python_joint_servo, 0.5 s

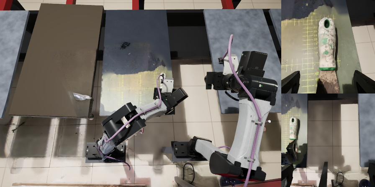R joints -14 74 92 -79 -6 -12, 275 -276 315, 49 0 -87, 0 -100 0, 90. L joints -57 112 67 -14 -34 -43, 319 -91 71, 70 -5 -71, -8 -100 -1, 68. Camera 5 59 940, 32 -2 -95, -2 -100 2
right.servo_j([-0.236, 1.294, 1.598, -1.377, -0.113, -0.211])
right.gripper.move(0.090)
left.servo_j([-0.995, 1.958, 1.168, -0.252, -0.594, -0.751])
left.gripper.move(0.068)

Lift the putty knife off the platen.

left.servo_j([-0.962, 2.039, 1.175, -0.157, -0.575, -0.710])
